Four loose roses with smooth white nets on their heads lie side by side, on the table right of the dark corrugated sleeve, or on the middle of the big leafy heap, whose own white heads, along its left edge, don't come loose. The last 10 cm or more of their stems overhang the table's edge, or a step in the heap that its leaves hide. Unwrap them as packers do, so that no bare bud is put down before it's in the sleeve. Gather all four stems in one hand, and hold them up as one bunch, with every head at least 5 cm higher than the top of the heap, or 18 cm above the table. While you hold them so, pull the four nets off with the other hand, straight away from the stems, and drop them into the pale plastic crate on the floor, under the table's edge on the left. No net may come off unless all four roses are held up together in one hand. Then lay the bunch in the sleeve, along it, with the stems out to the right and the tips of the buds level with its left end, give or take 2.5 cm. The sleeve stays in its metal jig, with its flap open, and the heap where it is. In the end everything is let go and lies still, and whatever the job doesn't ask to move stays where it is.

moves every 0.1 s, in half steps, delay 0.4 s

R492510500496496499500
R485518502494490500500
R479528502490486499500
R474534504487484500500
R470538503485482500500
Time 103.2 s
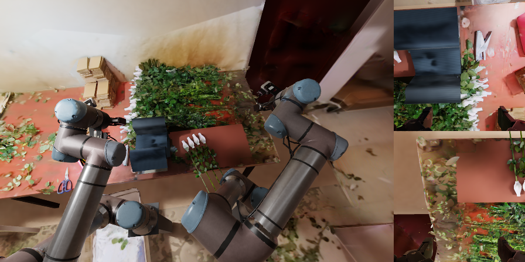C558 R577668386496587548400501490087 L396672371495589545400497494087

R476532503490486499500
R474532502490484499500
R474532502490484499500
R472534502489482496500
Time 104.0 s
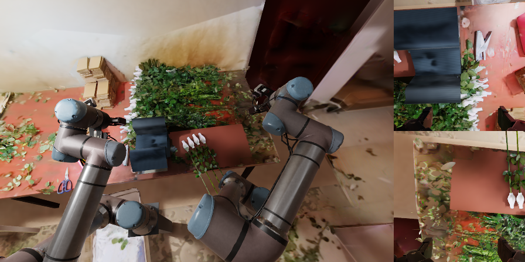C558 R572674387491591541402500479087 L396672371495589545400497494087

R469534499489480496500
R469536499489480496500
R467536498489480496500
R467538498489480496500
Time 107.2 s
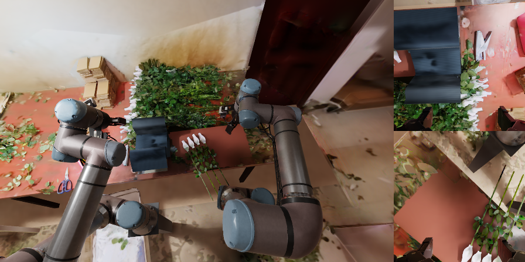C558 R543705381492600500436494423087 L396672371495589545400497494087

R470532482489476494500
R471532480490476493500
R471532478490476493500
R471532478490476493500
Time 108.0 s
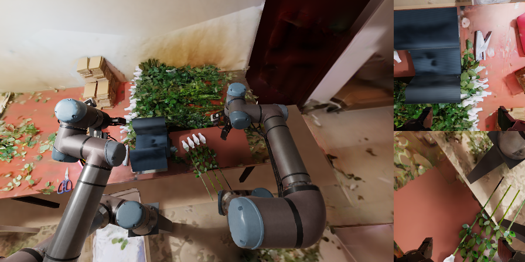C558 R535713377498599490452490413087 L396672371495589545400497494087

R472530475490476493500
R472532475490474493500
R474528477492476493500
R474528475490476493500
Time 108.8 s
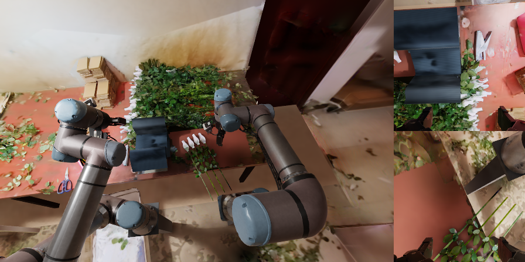C558 R529720371507598482470485406087 L396672371495589545400497494087

R479526474492476493500
R479528474490474493500
R477528472490474493500
R476530469490472491500
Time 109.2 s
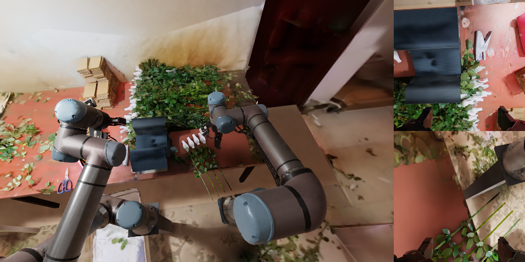C558 R526723368511597479478482404087 L396672371495589545400497494087

R481524475492478493500
R481524473492476493500
R481524473490476493500
R480526471490474491500
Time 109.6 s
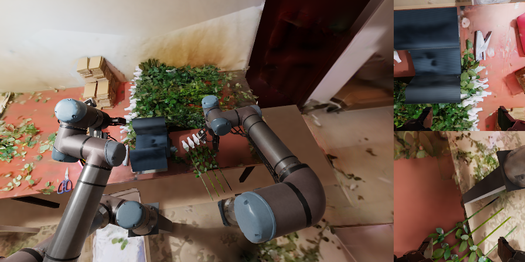C558 R523726365516596477488479403087 L396672371495589545400497494087

R479528468490472491500
R484522476492478491500
R485522474492476491500
R486522472492476491500
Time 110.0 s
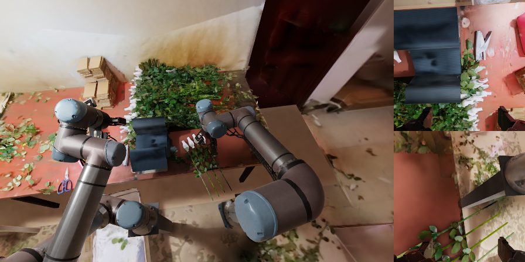C558 R521729362522594475498475403087 L396672371495589545400497494087

R482524469490472491500
R481526467490470491500
R481528467490470491500
R482528465488468490500
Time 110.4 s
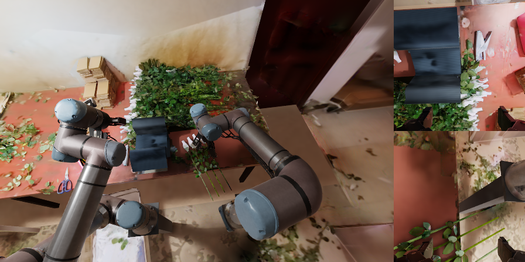C558 R519732359528593475507472404087 L396672371495589545400497494087

R482528465489468488500
R485526468491470489500
R485524466491470489500
R486524464491468489500
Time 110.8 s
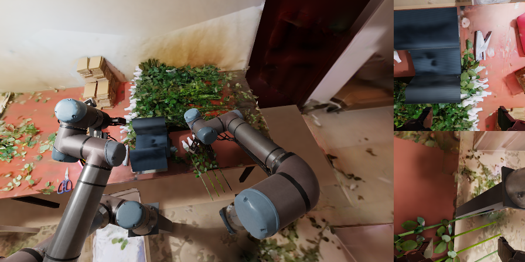C558 R516735355535590475517468407087 L396672371495589545400497494087

R486526464491468489500
R487522467491470489500
R487524467491470489500
R488524465491468489500
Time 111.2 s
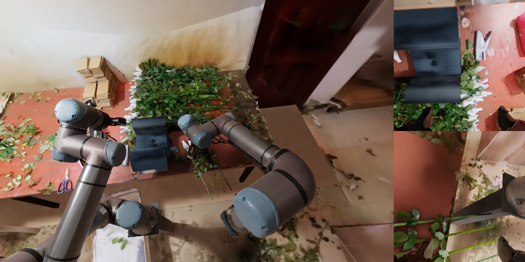C558 R514738351542588476527463411087 L396672371495589545400497494087

R489524463489466488500
R489522467491470489500
R489522467491470489500
R490522465492468487500
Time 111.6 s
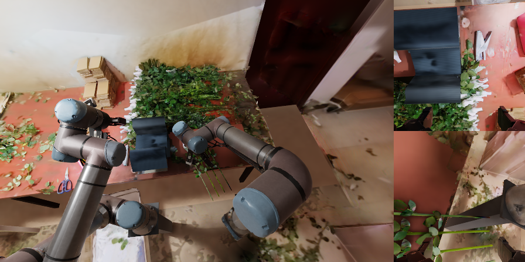C558 R513741347549585479537458417087 L396672371495589545400497494087

R491522463492466487500
R493518468493470489500
R493520468491470489500
R494520467492468487500
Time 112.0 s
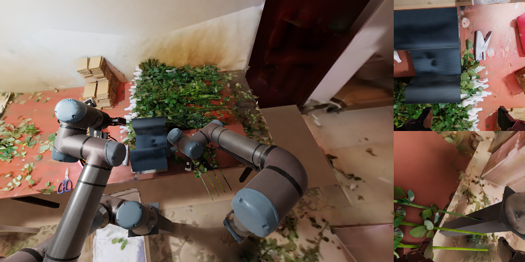C558 R511743343555582483545453424087 L396672371495589545400497494087

R492522464492466487500
R494518471493472487500
R495518469492470487500
R496520467492468487500
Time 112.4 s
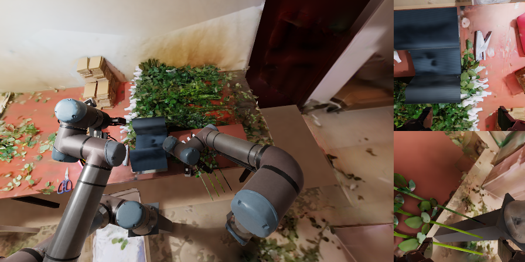C558 R510746339561578488552449432087 L396672371495589545400497494087

R495522463492464485500
R496518472493472487500
R497518470493470487500
R497518470494468486500
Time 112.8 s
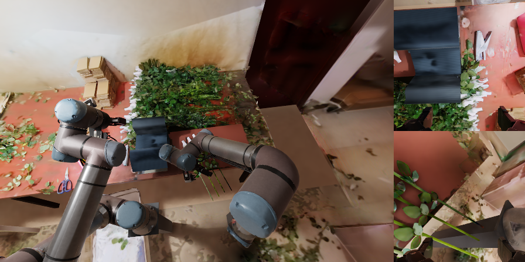C558 R509748335566575493558444441087 L396672371495589545400497494087

R496520465492466485500
R497522461491462482500
R498524460491462481500
R497524461491462481500
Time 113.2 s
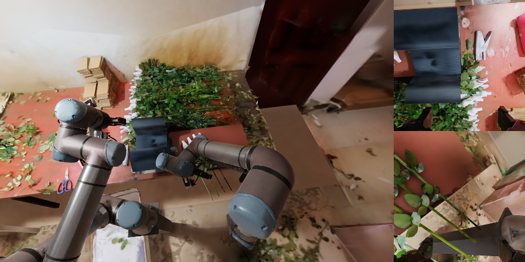C558 R509750331571571500561439450087 L396672371495589545400497494087

R497524461491460481500
R499524462491460481500
R500524460491460481500
R502524461493460481500
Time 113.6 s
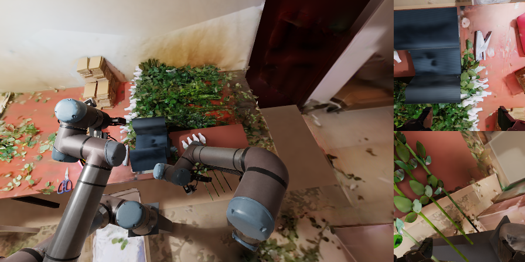C558 R508753327575566509564433462087 L396672371495589545400497494087

R502526461494462479500
R502526461494462479500
R501522471495470484500
R501522471495472484500
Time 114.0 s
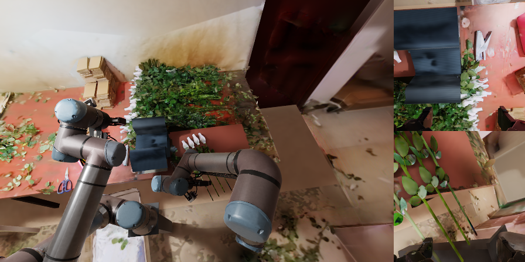C558 R508755323577561518564428473087 L396672371495589545400497494087

R501524471495472484500
R501524469495470482500
R503524471495472482500
R503524471495474484500
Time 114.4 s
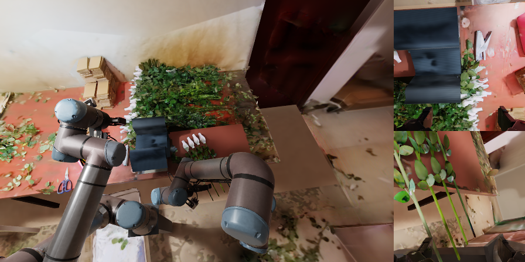C558 R508758318578555529560421486087 L396672371495589545400497494087

R504522474497476484500
R503522476497478484500
R503520478496480486500
R502520480496482486500
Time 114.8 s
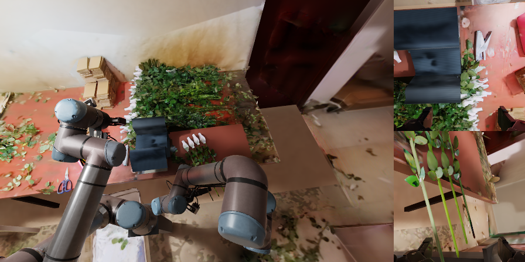C558 R509761314578550537556417494087 L396672371495589545400497494087

R503518482497484489500
R503516484497486489500
R502514486499488491500
R502514486499488491500
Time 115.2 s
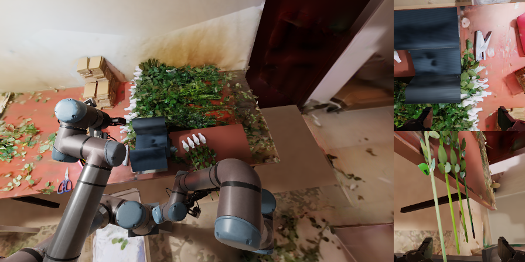C558 R509764311577546544551414501087 L396672371495589545400497494087

R502512488499490491500
R501512490499490491500
R503510490498492493500
R500510492498492493500
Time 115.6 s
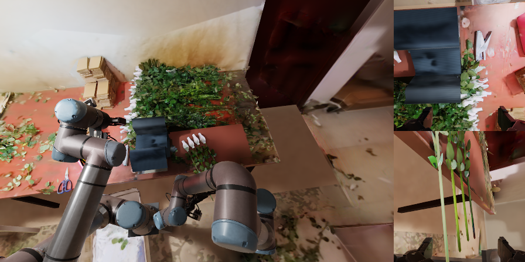C558 R509766309576543548547412505087 L396672371495589545400497494087

R500508492499494496500
R500508494499494496500
R500508494499494496500
R500506494499496496500
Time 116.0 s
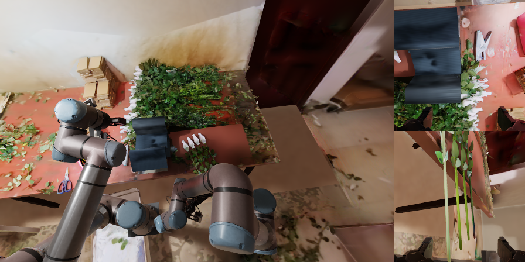C558 R510767308576541551543410507087 L396672371495589545400497494087

R500506494499496496500
R499506496499496496500
R499506496499496496500
R499506496499494496500
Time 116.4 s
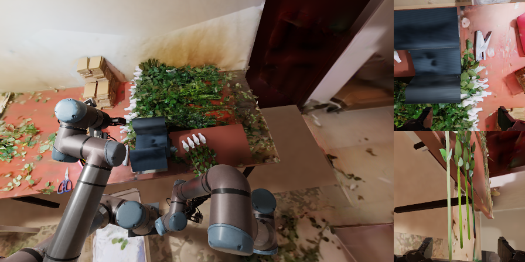C558 R510768307576540552542410508087 L396672371495589545400497494087

R499506496499494496500
R500506494499494496500
R500506494499496497500
R499506496
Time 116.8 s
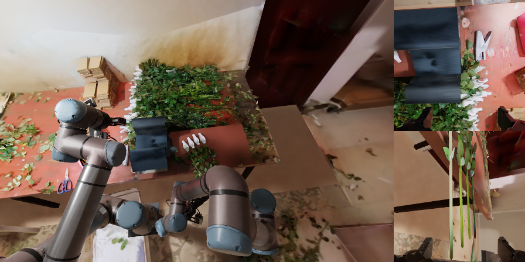C558 R510768306575538553540409509087 L396672371495589545400497494087

R499504497
hold
hold
hold
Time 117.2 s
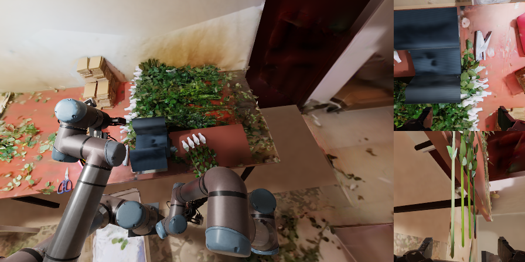C558 R510769306575537555538408510087 L396672371495589545400497494087

R510506501501498498500
R522510505
R533514508
R531512508
R534508513
R535504515
R538502518
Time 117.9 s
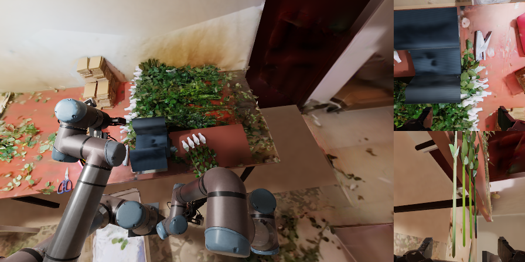C558 R511770305574537556538408511087 L396672371495589545400497494087

R541498521
R536498518
R536498520
R538498520
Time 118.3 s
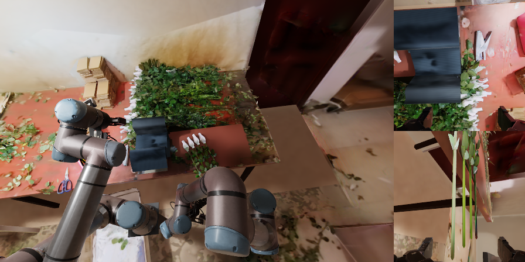C558 R515771307574536556537408511087 L396672371495589545400497494087

R540498521
R541498521
R533498517
R533496517
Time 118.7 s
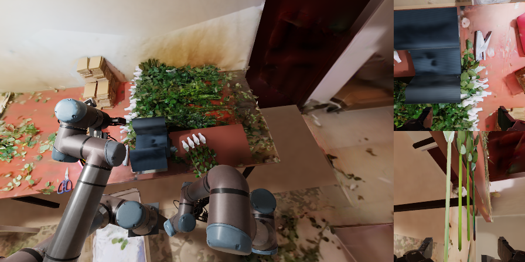C558 R519771308574536556537408511087 L396672371495589545400497494087

R531496516
R527496515
R527494515
R527494515
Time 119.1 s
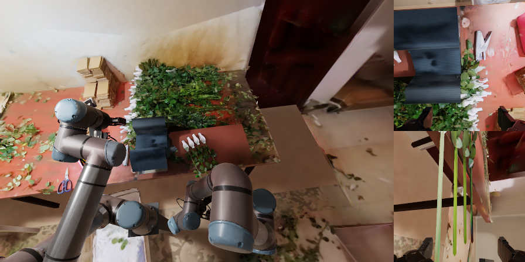C558 R524771311574536556537408511087 L396672371495589545400497494087

R526494517
R525494514
R523494514
R521496513
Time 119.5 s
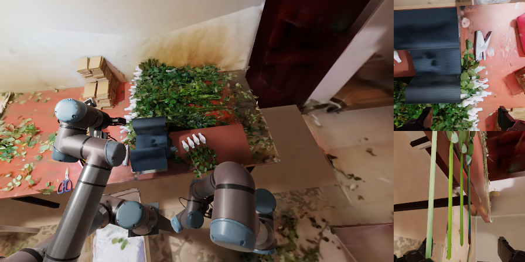C558 R527771313574536556537408511087 L396672371495589545400497494087

R519496512
R517496512
R515496511
R513496511
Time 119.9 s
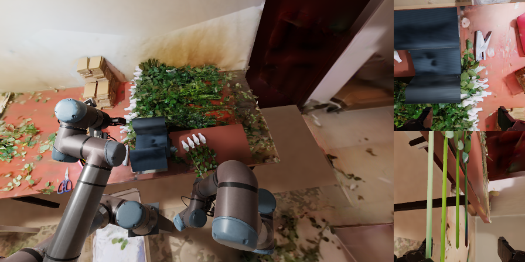C558 R530771314574536556537408511087 L396672371495589545400497494087

R514498509
R510498507
R510498507
R508498507
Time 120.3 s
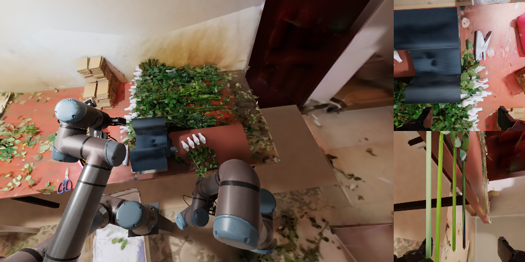C558 R532770315574536556537408511087 L396672371495589545400497494087

R508496507
R509496505
R507496504
R507496504
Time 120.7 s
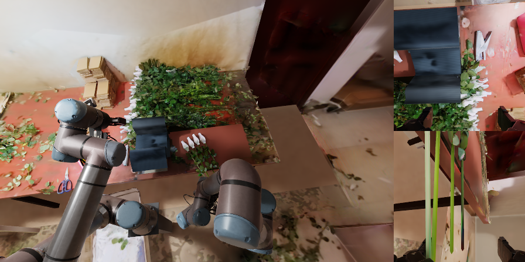C558 R534770316574537556537408511087 L396672371495589545400497494087

R507496504
R507496504
R506496506
R506498506
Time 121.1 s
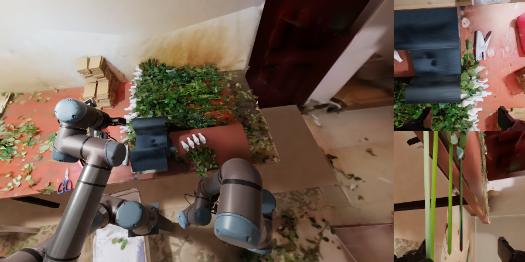C558 R535770317574537556537408511087 L396672371495589545400497494087

R506498506
R507498504
R505498504
R505498504
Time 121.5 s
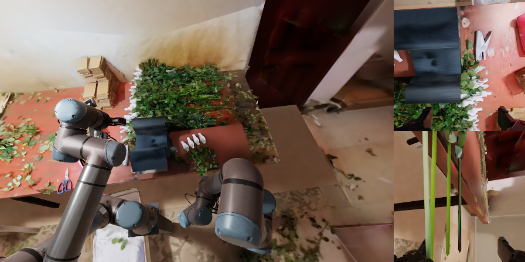C558 R536770317574537556537408511087 L396672371495589545400497494087

R503498503
hold
hold
hold
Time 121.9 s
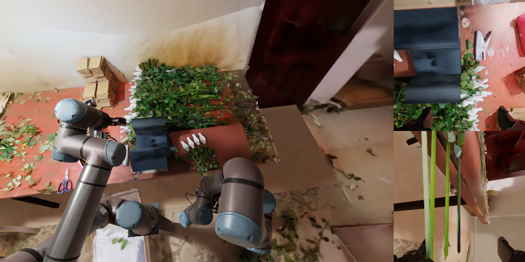C558 R537770318574537556537408511087 L396672371495589545400497494087

hold
R510498507
R519496512
R528496517
R533496521
R528496517
R528496517
R526496517
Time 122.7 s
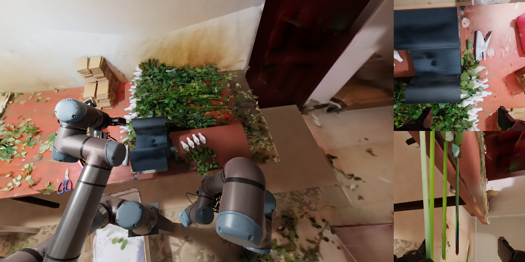C558 R538769319574537556537408511087 L396672371495589545400497494087

R526494517
R524494516
R519496512
R517498512
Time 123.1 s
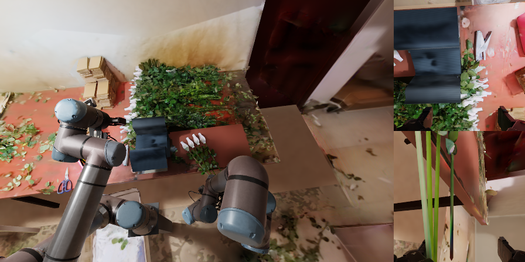C558 R541769321574537556537408511087 L396672371495589545400497494087

R517500512
R517500512
R515500511
R515500511
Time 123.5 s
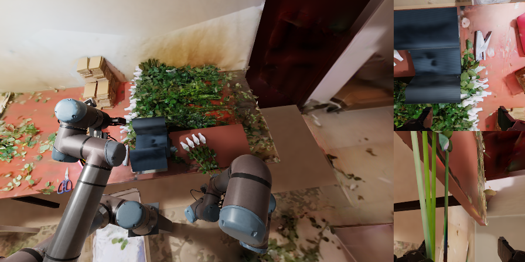C558 R544768323574537556537408511087 L396672371495589545400497494087

R514500509
R512500508
R510500507
R510500507
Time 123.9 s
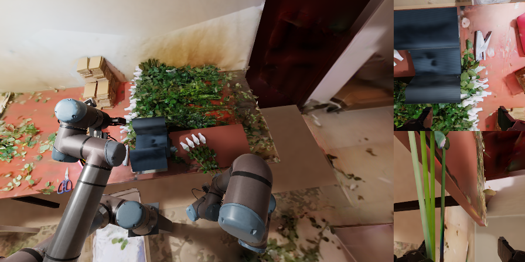C558 R546768325574537556537408511087 L396672371495589545400497494087

R508500507
R508500507
R507502504
R507502504
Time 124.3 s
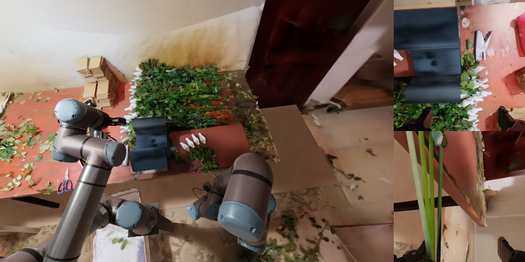C558 R548768326574537556537408511087 L396672371495589545400497494087

R507502504
R507502504
R507500504
R507500504
